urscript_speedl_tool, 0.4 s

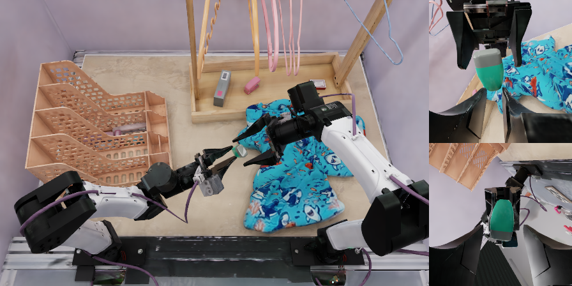R 74 719 365, -83 55 -5, 42 57 -71, 60. L 42 747 369, 91 -17 37, 39 59 -70, 22. Camera 961, 0 88 47, 100 0 0

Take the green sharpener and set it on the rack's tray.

speedl(in_tool([-0.002, 0.001, 0.002, -0.01, 0.00, -0.01]), a=5) # right
rq_move(191) # right
speedl(in_tool([-0.001, 0.004, 0.000, -0.02, 0.00, -0.01]), a=5) # left
rq_move(230) # left
